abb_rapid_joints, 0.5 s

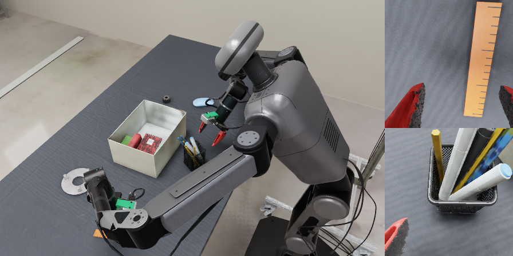R joints 6 138 -23 -65 -79 50, 247 -58 135, 32 56 -76, 87 -50 0, 89. L joints -25 117 -79 5 77 122, 401 410 89, -7 -7 -100, -31 95 -4, 55. Camera -111 867 1127, 31 -66 -69, -91 -42 0
T_ROB_R: MoveAbsJ [6.5,138.4,-23.1,-64.6,-78.8,50.2], vmax, fine, tool0;
T_ROB_R: g_MoveTo 89.0;
T_ROB_L: MoveAbsJ [-25.2,117.1,-79.0,5.3,76.6,122.4], vmax, fine, tool0;
T_ROB_L: g_MoveTo 55.0;

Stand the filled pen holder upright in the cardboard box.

T_ROB_R: MoveAbsJ [5.9,138.2,-23.4,-65.0,-79.0,50.0], vmax, fine, tool0;
T_ROB_R: g_MoveTo 90.0;
T_ROB_L: MoveAbsJ [-24.2,115.4,-77.5,11.6,76.0,123.1], vmax, fine, tool0;
T_ROB_L: g_MoveTo 55.2;
